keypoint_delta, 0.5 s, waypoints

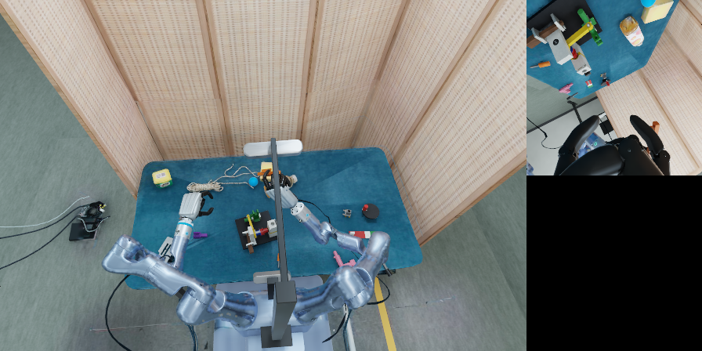R 34 956 622, -36 21 91, -76 -63 -15, 52, tips -36 94 120, -52 132 137, -52 87 95, -55 85 65, -70 83 53. L -223 1093 570, 81 51 29, -3 -46 89, 34, tips 22 98 119, 45 122 139, 38 76 82, 48 74 63, 62 70 51. Camera 1406, -1 84 54, 100 1 0

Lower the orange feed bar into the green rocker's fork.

R500500500462469493538532508t500500500i500500500 L646438608545441425531430430t500500500l500500500
